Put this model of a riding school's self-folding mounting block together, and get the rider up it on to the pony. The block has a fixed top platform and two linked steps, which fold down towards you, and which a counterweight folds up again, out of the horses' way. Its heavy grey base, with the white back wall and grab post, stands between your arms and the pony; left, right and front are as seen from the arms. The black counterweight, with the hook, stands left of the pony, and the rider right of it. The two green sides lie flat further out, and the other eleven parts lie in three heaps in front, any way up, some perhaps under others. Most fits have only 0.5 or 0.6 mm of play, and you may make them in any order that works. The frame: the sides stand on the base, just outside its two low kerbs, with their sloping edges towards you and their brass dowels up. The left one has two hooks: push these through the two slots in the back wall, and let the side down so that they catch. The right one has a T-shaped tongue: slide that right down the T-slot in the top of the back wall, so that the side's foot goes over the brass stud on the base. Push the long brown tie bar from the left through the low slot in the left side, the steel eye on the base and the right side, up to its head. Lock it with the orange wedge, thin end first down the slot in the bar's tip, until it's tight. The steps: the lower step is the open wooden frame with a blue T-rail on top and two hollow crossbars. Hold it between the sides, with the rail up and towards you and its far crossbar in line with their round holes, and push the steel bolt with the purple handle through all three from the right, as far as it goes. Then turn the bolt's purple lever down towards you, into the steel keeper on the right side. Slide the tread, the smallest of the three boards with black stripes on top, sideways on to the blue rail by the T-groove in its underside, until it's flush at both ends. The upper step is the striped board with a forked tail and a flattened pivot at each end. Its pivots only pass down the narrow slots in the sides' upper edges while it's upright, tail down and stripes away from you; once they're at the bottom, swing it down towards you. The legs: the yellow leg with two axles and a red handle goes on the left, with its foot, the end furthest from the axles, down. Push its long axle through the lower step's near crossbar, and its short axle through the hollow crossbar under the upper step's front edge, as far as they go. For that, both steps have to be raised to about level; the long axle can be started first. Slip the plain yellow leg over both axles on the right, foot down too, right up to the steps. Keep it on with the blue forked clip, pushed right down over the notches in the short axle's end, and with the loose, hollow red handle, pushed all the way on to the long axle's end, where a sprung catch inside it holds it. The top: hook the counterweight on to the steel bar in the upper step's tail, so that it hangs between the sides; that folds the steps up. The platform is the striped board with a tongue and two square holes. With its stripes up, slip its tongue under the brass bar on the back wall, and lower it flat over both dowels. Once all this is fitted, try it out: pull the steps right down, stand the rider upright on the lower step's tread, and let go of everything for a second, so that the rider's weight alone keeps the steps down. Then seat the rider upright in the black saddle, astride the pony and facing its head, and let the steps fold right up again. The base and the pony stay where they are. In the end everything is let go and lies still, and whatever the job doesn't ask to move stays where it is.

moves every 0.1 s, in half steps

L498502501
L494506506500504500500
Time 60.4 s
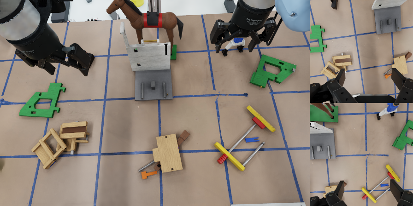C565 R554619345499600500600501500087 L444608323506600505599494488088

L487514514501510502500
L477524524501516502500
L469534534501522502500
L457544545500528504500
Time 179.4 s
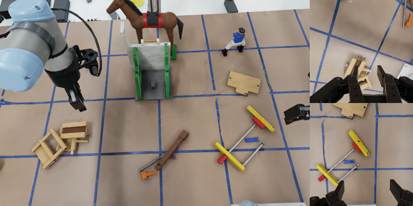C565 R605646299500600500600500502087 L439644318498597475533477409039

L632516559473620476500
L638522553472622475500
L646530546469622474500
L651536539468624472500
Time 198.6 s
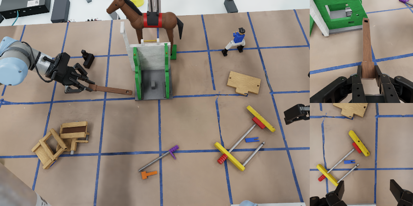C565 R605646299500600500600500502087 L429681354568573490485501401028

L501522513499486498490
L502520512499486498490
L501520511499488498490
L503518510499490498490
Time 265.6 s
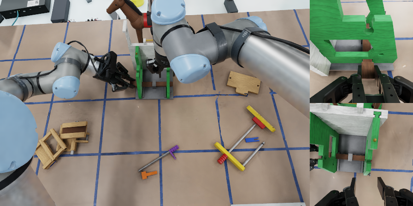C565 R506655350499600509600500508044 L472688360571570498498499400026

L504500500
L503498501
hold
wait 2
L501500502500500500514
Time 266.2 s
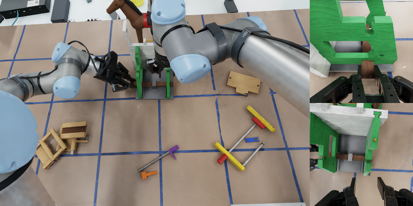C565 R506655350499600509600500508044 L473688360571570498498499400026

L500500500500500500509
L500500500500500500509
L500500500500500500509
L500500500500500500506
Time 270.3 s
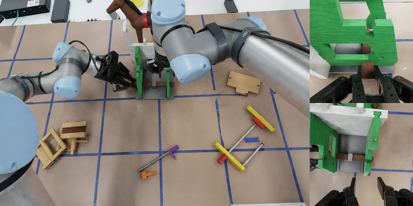C565 R506655350499600509600500508044 L474688360571570498498499400026

L504500500
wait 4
L502500499500500500530
L502500499500500500530
L502500499500500500530
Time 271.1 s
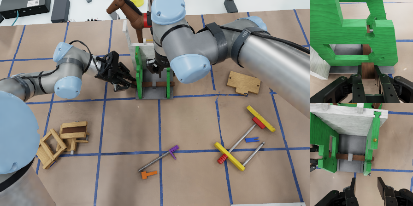C565 R506655350499600509600500508044 L474688360571570498498499400029

L500500500500500500530
L500502500500500500524
L498502501500500500509
hold
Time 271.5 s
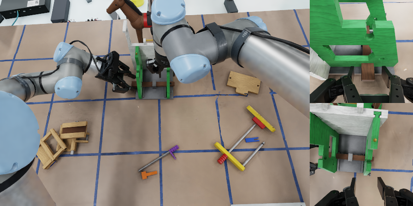C565 R506655350499600509600500508044 L474688360571570498498499400056

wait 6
L490490499
L481482499
L479478500
L475472500
L470468501
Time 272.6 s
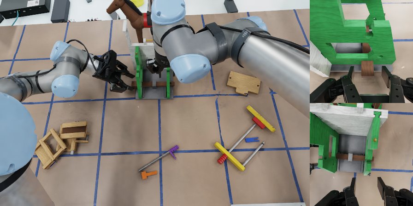C565 R506655350499600509600500508044 L472686360571570498498499400056

L469466502
L470468501
L470468501
L473470501
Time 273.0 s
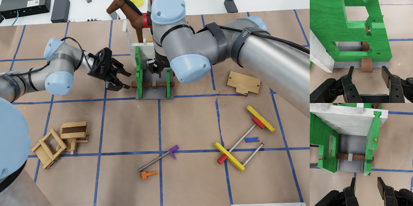C565 R506655350499600509600500508044 L468682360571570498498499400056

L479476500
L487484501
L491490500
L496494500
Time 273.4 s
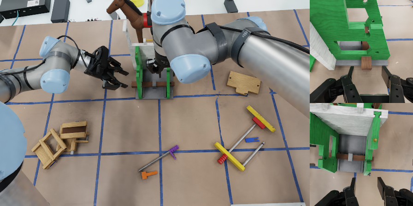C565 R506655350499600509600500508044 L466680360571570498498499400056

L498496501
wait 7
R496502493500496500500
R483508478499486498500
R465518451498472497500
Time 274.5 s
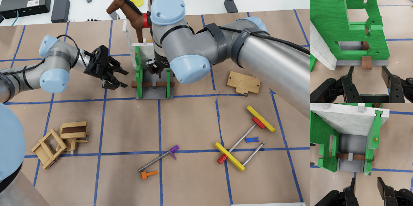C565 R506656350499600509600500510044 L466680360571570498498499400056

R443528420496452493500
R427538387494434490500
R413546354492416486500
R404554327491400484500
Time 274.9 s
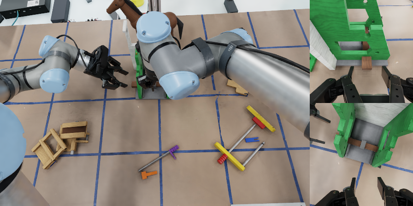C565 R498660338501600507594497534044 L466680360571570498498499400056

R404560302490388483500
R407564282489378481500
R418568269488372479500
R430568262486370480500
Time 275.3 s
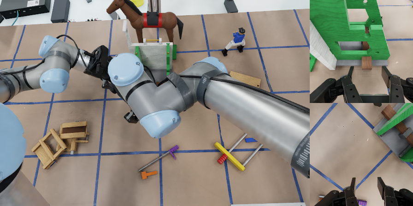C565 R486668313506600504566493574044 L466680360571570498498499400056

R444566263486370480500
R460562270486374480500
R475556285487380482500
R487550305488392484500
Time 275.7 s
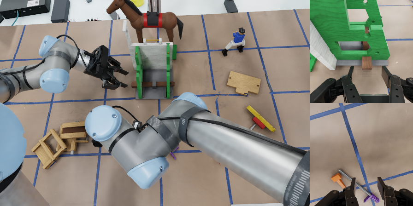C565 R480675285513599503519494598044 L466680360571570498498499400056

R497542332489406485500
R503534363490422487500
R504524401492442491500
R506516437494462494500
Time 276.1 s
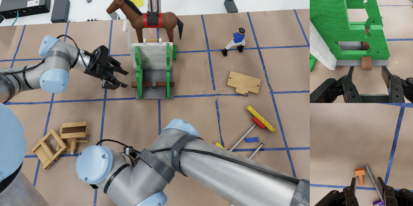C565 R480680268517598504485499599044 L466680360571570498498499400056

R503508464498478497500
R502504483499490498500
R501502490
R500500496
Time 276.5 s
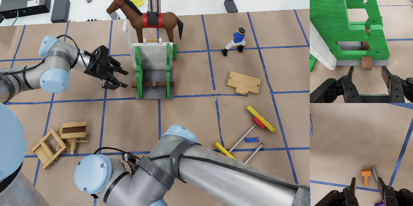C565 R480681264518598504479500598044 L466680360571570498498499400056

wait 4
R504510502
R507520505
R508528507
R511534507
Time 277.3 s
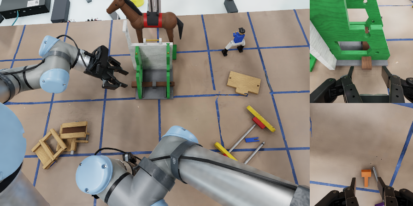C565 R481682265517598505478499598044 L466680360571570498498499400056

R508532507
R508530507
R507530505
R506528503
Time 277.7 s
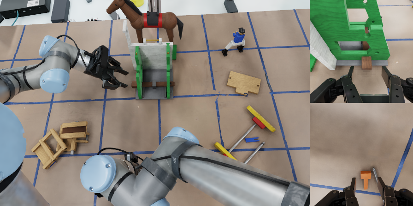C565 R482685265517598505478499598044 L466680360571570498498499400056

R506528503
R506526503
R506524503
R505522502
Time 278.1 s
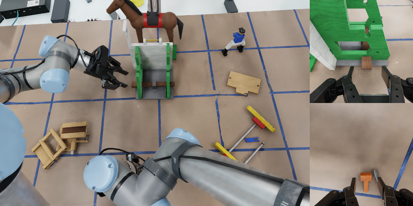C565 R482688265517598505478499598044 L466680360571570498498499400056

R505520502
R505518502
R504516502
R504514502
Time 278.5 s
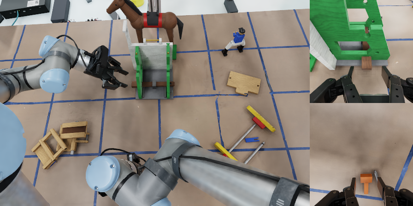C565 R483690266517598505478499598044 L466680360571570498498499400056

R504514502
R503512501
R503512501
R503512501
